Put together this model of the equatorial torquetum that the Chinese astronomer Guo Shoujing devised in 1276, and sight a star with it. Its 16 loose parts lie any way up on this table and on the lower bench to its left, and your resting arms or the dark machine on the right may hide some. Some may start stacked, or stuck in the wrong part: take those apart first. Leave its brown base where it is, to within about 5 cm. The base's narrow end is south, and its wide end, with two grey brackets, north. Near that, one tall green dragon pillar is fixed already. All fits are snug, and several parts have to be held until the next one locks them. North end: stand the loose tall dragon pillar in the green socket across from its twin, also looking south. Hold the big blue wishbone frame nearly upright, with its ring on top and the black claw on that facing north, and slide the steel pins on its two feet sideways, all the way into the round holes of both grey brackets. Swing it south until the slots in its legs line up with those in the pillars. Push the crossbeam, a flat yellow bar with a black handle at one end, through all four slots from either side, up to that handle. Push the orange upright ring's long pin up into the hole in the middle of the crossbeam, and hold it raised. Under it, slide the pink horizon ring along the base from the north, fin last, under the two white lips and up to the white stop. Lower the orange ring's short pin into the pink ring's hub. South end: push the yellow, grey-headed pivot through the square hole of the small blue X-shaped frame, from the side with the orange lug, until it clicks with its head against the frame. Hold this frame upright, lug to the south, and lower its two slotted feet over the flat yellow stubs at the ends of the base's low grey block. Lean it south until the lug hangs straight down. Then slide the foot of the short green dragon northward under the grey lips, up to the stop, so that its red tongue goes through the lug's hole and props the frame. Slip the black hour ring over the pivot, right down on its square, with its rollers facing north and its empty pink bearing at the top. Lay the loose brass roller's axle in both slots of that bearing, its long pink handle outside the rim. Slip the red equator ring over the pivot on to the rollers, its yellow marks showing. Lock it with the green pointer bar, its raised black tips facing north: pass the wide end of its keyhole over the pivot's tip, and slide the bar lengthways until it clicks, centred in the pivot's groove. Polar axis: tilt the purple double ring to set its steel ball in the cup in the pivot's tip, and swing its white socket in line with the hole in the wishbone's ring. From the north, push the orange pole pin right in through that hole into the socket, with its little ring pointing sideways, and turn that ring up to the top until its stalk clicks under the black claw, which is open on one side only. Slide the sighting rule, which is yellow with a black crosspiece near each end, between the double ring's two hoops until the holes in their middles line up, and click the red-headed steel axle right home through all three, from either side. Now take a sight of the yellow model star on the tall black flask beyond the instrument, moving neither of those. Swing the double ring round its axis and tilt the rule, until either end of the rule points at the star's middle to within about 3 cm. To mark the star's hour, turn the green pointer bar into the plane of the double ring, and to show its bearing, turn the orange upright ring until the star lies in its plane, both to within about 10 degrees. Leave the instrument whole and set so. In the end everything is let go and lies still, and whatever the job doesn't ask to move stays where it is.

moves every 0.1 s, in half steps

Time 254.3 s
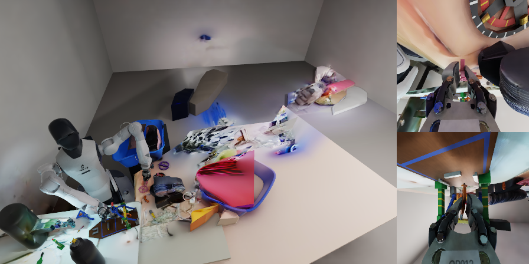C538 R344885462568572512491492599007e246787462 L375899554497599484596499471010e360768601

R490506508518502509493
R491508511518500509493
R489508510518500509493
R491508511517500510493
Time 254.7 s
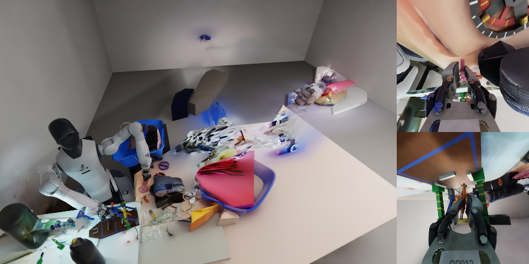C538 R344884463565573520492480598007e245788460 L375899554497599484596499471010e360768601

R490508513515500509493
R492512509510500506493
R494516506505498503493
R492518505
